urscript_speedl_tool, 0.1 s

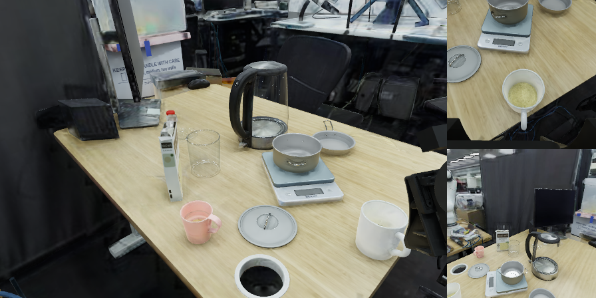R 281 337 304, -14 69 71, 98 -2 21, 45. Camera 443, -2 50 87, 100 4 0

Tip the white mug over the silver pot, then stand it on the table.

speedl(in_tool([-0.012, -0.003, 0.058, 0.00, 0.00, 0.00]), a=5)
rq_move(98)
